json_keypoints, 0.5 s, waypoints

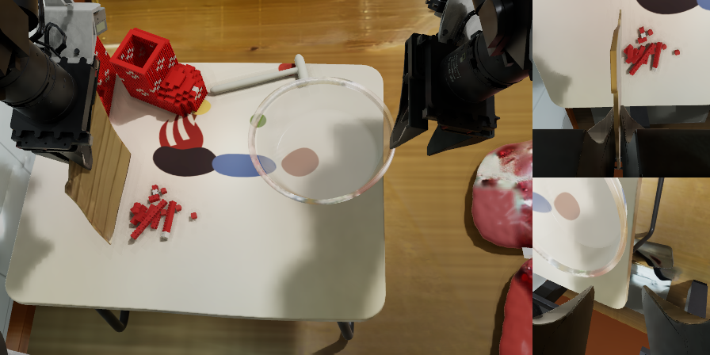R 315 -90 102, 15 43 -89, 4 -90 -43, 45. L 272 273 150, 19 -2 -98, -6 -100 1, 2. Camera -12 -13 727, 40 13 -91, 5 -99 -12
{"right": {"points": [297.7, -141.5, 208.7, 314.0, -60.1, 116.1, 316.8, -119.0, 87.9]}, "left": {"points": [249.2, 274.9, 267.7, 271.4, 261.8, 150.0, 272.8, 284.1, 149.8]}}

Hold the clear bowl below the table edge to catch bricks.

{"right": {"points": [298.4, -128.2, 197.7, 328.0, -55.4, 101.3, 317.3, -115.3, 75.4]}, "left": {"points": [241.3, 278.0, 265.6, 263.8, 269.4, 147.6, 264.4, 289.4, 148.0]}}
